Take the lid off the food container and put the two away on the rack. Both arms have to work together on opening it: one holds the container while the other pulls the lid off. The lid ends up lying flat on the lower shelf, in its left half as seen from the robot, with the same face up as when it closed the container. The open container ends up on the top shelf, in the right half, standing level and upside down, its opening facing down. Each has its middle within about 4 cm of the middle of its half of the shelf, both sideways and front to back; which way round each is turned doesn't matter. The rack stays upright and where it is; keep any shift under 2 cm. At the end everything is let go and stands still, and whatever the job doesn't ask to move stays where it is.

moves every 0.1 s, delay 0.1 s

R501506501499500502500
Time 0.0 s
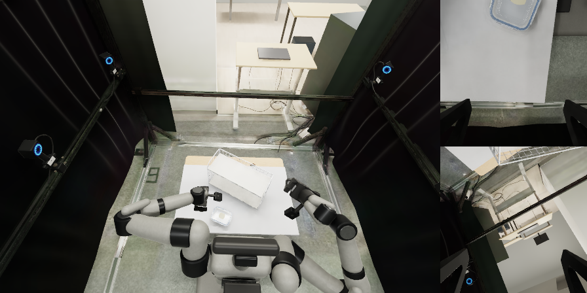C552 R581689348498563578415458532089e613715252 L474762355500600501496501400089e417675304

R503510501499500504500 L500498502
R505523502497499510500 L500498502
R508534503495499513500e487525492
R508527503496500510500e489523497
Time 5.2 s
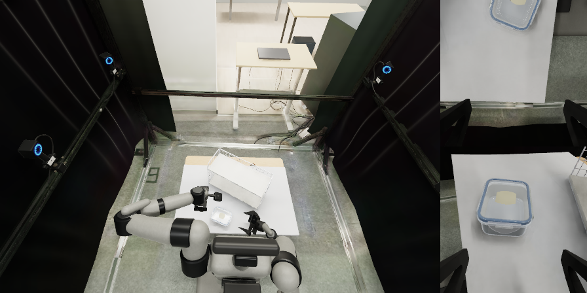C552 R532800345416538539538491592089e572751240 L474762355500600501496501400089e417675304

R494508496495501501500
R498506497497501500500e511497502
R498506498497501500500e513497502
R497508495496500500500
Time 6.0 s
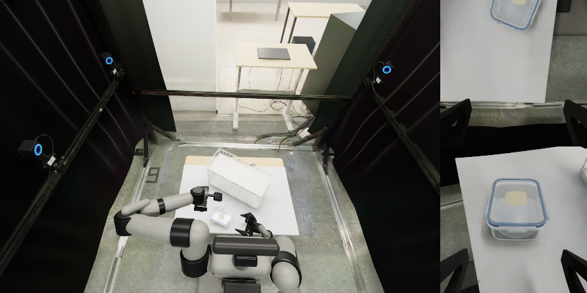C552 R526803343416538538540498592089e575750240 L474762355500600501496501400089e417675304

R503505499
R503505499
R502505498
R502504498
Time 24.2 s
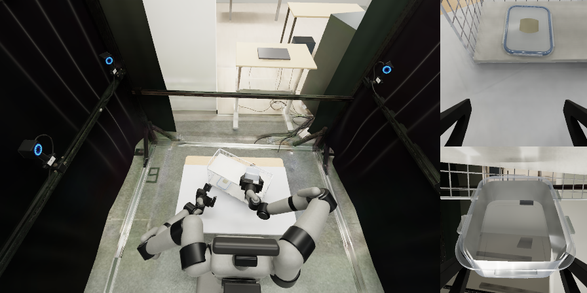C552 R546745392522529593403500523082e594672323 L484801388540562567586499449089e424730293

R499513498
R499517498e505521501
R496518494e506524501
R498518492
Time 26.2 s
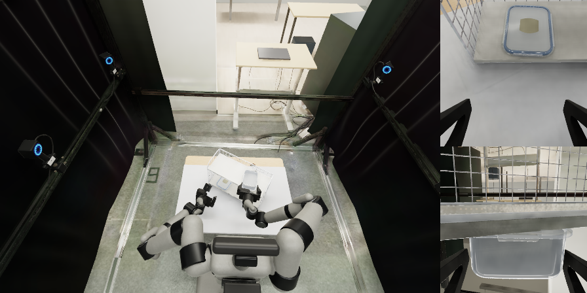C552 R544762387521527594402500522089e595691324 L484801388540562567586499449089e424730293

R499502499
hold
hold
R499498497
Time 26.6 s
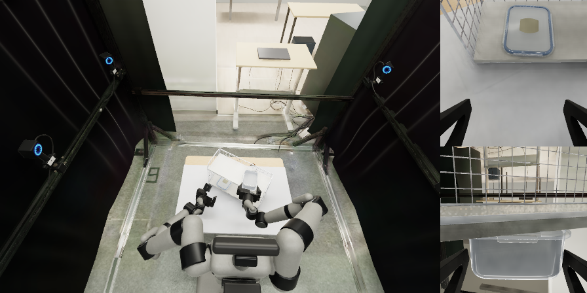C552 R544763387521528594402500522089e595691324 L484801388540562567586499449089e424730293

R499495494
R497485487498500500500
R496476481496501501500
R497465481494501501500e517472485
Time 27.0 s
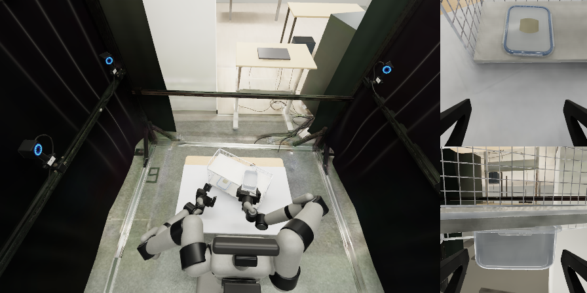C552 R542761382520531593402499521089e596688323 L483801388540562567586499449089e424730293

R501464480492501501500e521469479
R502471485493501501500
R501478493497500501500
R500488497
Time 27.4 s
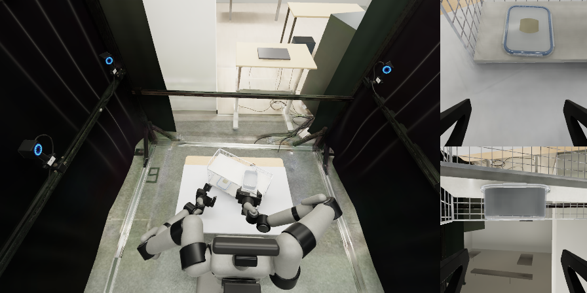C552 R541751374520542589403499522089e601679318 L483801388540562567586499449089e424730293

R501494500
R499497501
R500497501
R500497501
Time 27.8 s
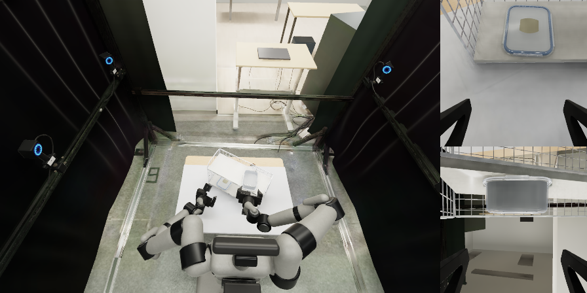C552 R542749373521542589403499523089e602677317 L483801388540562567586499449089e424730293

R499497501
hold
hold
hold
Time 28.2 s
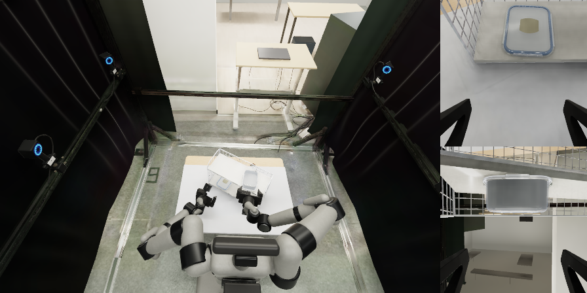C552 R542749373520542589403499522089e602677317 L483801388540562567586499449089e424730293

hold
hold
hold
hold
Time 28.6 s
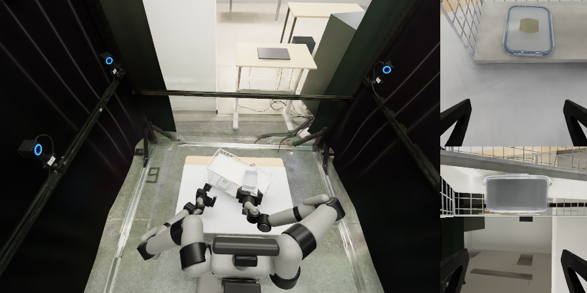C552 R542749373520542589403499522089e602677317 L483801388540562567586499449089e424730293

hold
hold
hold
hold
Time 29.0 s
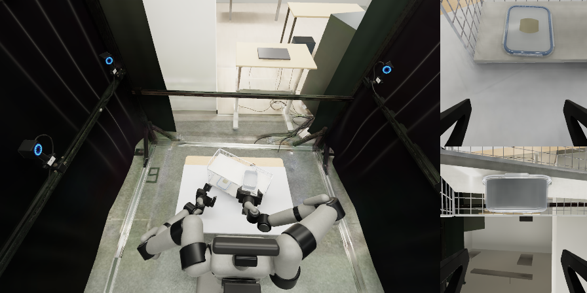C552 R542748374520541589403499522089e602677317 L483801388540562567586499449089e424730293

hold
hold
hold
hold
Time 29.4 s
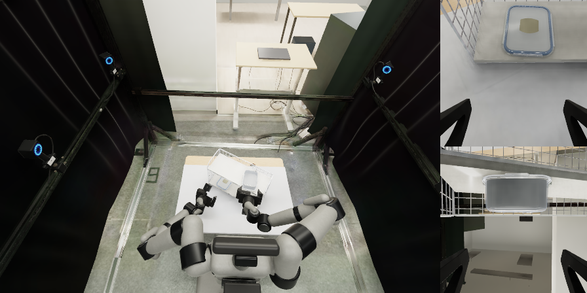C552 R542748374520541589403499522089e602677317 L483801388540562567586499449089e424730293

done
